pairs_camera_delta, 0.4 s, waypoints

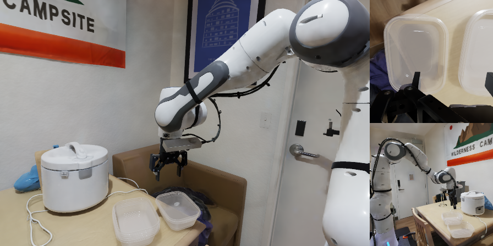R -64 213 749, -6 98 20, -87 5 -49, 85. Camera 548, 7 -98 -17

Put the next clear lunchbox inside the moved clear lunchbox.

position x=+1 y=+5 z=-10 rotation rx=-2.1 ry=+0.6 rz=+0.5 grip=+3
